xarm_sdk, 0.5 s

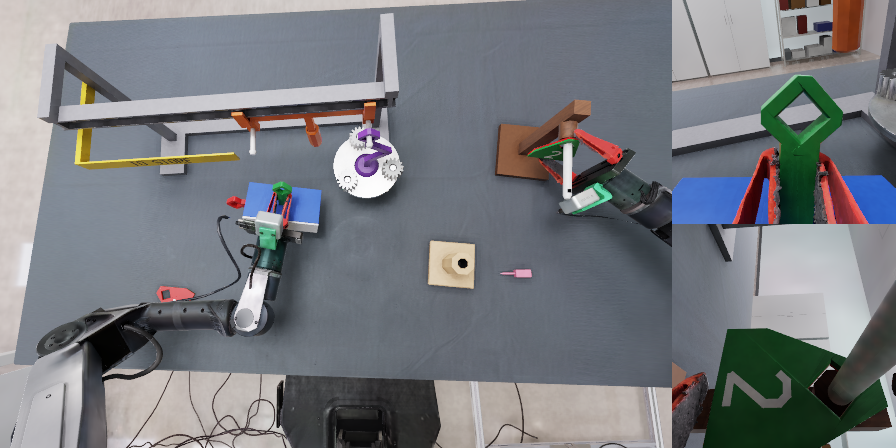R 519 -388 145, 66 75 -3, 5 -1 100, 97. L 449 135 125, 97 -19 -13, -20 -97 -13, 19. Camera 304 -8 717, 15 7 -99, -2 -100 -7
right.set_servo_cartesian([519.3, -387.8, 144.6, 91.8, -2.5, 138.5])
right.set_gripper_position(839)
left.set_servo_cartesian([448.8, 135.1, 124.6, -135.4, -79.2, -56.0])
left.set_gripper_position(162)

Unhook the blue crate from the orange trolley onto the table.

right.set_servo_cartesian([519.2, -387.6, 144.7, 91.8, -2.5, 138.5])
right.set_gripper_position(849)
left.set_servo_cartesian([441.1, 126.4, 116.2, -134.0, -78.8, -57.7])
left.set_gripper_position(17)
